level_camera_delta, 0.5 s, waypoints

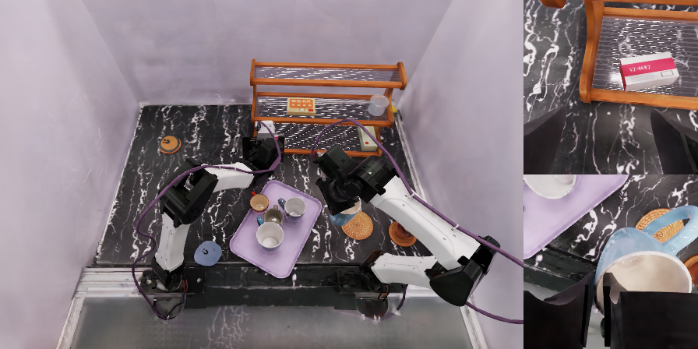R 178 746 343, -12 94 32, 92 -2 39, 6. L -22 861 642, -4 37 93, 100 4 3, 90. Camera 942, -2 85 52, 100 3 0

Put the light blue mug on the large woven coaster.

R567542514505526502494 L557498513524497499501
